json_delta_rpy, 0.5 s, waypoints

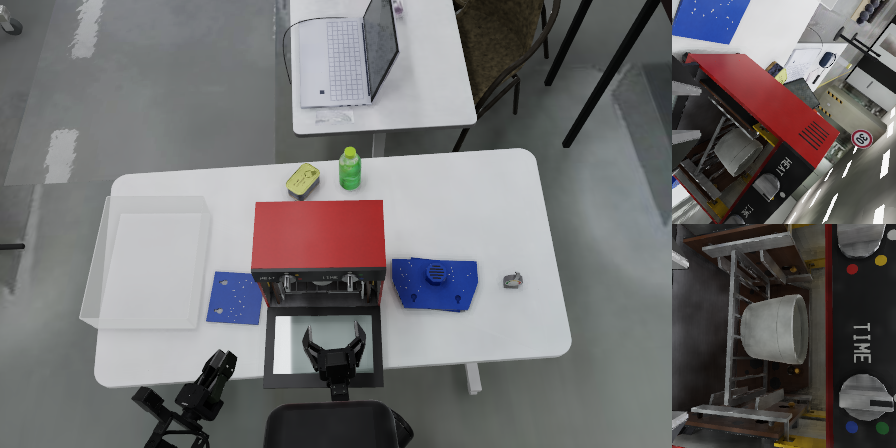R 404 -6 130, 98 6 -20, 6 -100 -1, 96. L 325 222 182, 88 -46 -13, -28 -72 64, 27. Camera 49 -25 1329, 45 0 -89, -5 -100 -2

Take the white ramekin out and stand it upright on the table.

{"right": {"position": {"x": 25.9, "y": 13.3, "z": 5.0}, "rotation": {"roll": -0.6, "pitch": -1.8, "yaw": -1.7}}, "left": {"position": {"x": 0.1, "y": -0.1, "z": 0.0}, "rotation": {"roll": -0.1, "pitch": 0.1, "yaw": -0.1}, "grip": 0.26}}
